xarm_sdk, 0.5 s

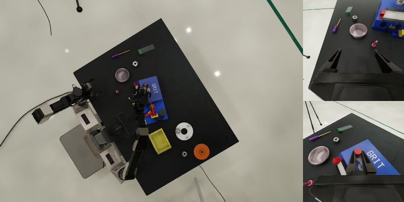R 441 156 155, 66 62 -43, 69 -73 0, 19. L 145 341 132, 88 5 -47, 3 -100 -5, 101. Camera 382 -31 1459, 3 5 -100, 85 -52 0
right.set_servo_cartesian([440.8, 155.6, 155.0, -180.0, -64.7, 43.5])
right.set_gripper_position(159)
left.set_servo_cartesian([145.1, 341.3, 132.0, -173.8, -61.7, -3.8])
left.set_gripper_position(850)

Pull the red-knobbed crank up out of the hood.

right.set_servo_cartesian([455.4, 150.6, 154.0, -179.5, -65.4, 43.0])
right.set_gripper_position(0)
